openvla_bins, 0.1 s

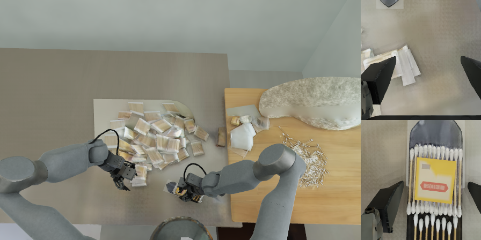R 11 359 1422, -42 30 85, 34 -82 46, 73. L -220 289 1298, 37 58 72, -36 81 -47, 76. Camera 1424, 2 -49 -87

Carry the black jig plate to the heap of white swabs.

127 127 127 128 128 128 185 128 128 128 128 128 128 197
